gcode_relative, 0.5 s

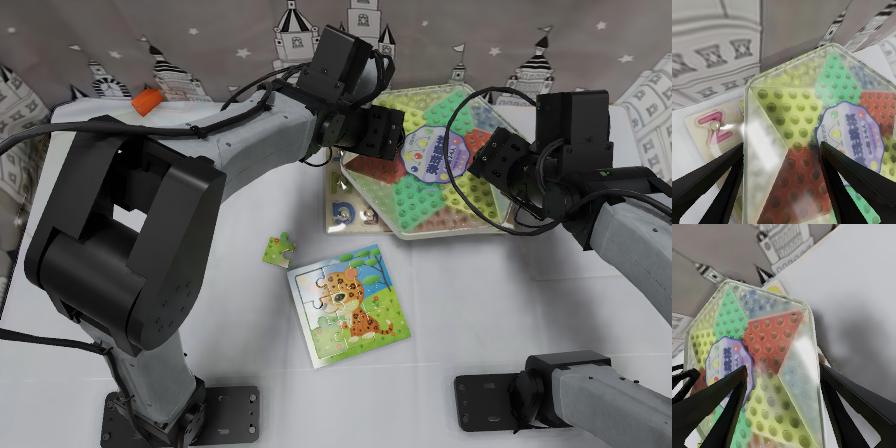R 306 -218 89, 56 1 -83, -48 -81 -33, 76. L 386 -46 69, 35 -51 -79, -46 -83 33, 76. Camera 10 38 684, 35 -3 -94, -4 -100 1

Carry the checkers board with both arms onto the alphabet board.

T1 G91 G1 X6.1 Y7.7 Z-20.8 A0.7 B-0.1 C6.2 S74.5
T2 G91 G1 X4.7 Y-2.5 Z-3.2 A-0.9 B-2.8 C4.0 S74.7
